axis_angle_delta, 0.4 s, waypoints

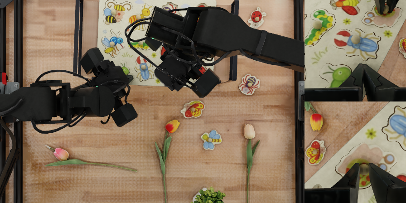R 88 -40 166, -23 24 -94, 71 70 0, 11. L 69 73 164, 35 -62 -71, -86 -51 1, 0. Camera 3 5 871, 1 1 -100, 0 -100 -1

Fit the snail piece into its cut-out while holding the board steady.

right rotation: 0.98 -0.17 -0.03 0.1; gripper: 2.6
left position: 0.0 0.0 0.0; rotation: -1.00 -0.07 0.01 0.1
